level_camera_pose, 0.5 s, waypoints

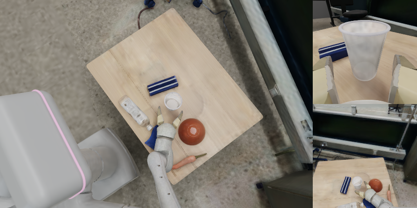R 72 1327 209, 22 19 96, 97 0 -23, 95. Camera 1394, 0 98 18, 100 0 0
R518832302522519596597500477095

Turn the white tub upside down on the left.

R520834313522519596598500478096
